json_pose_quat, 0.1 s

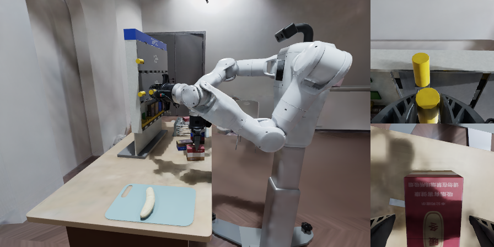R 429 -10 80, 1 -1 -100, -23 97 -1, 75. L 609 92 356, 86 -50 -1, 0 -1 100, 20. Camera 317 903 447, 17 -95 -27, -98 -17 0
{"right": {"position": [0.429, -0.010, 0.080], "rotation": [0.005, -0.113, 0.994, -0.003], "gripper": 0.075}, "left": {"position": [0.609, 0.092, 0.356], "rotation": [0.611, 0.615, 0.353, 0.353], "gripper": 0.020}}

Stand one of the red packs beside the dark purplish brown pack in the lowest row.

{"right": {"position": [0.429, -0.009, 0.074], "rotation": [0.004, -0.115, 0.993, -0.002]}, "left": {"rotation": [0.611, 0.615, 0.352, 0.353], "gripper": 0.016}}
